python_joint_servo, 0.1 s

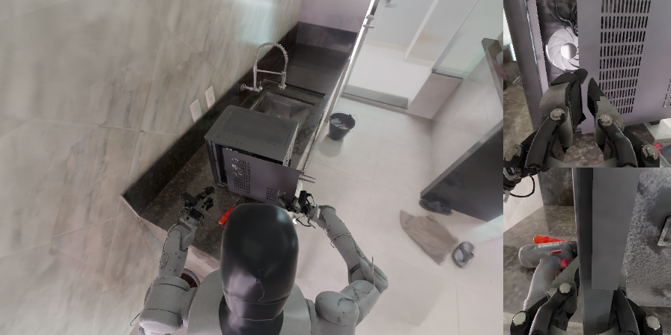R joints -38 -43 34 -73 -45 -53 -25, 505 -107 139, 26 96 13, 96 -27 1, 3. L joints 92 -72 -95 -117 62 -24 3, 471 212 231, 82 -46 33, -49 -87 1, 0. Camera -68 -1 1101, 62 4 -79, 8 -100 1
right.servo_j([-0.664, -0.756, 0.600, -1.283, -0.779, -0.920, -0.436])
right.gripper.move(0.003)
left.servo_j([1.604, -1.248, -1.661, -2.035, 1.076, -0.424, 0.047])
left.gripper.move(0.000)

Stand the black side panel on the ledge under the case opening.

right.servo_j([-0.632, -0.741, 0.547, -1.272, -0.750, -0.916, -0.471])
right.gripper.move(0.000)
left.servo_j([1.597, -1.250, -1.657, -2.036, 1.077, -0.421, 0.045])
